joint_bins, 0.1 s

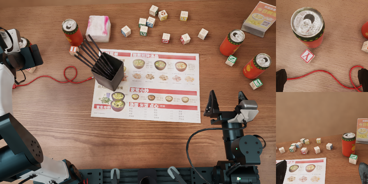R joints 0 1 0 0 -2 10, 245 -249 202, 100 1 -2, 1 -99 -15, 93. L joints 23 99 74 -31 7 7, 413 420 148, 56 12 -82, 26 -97 3, 93. Camera 28 32 888, 32 -1 -95, -2 -100 0

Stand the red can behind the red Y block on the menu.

128 128 128 128 128 128 255 128 132 130 129 127 128 255
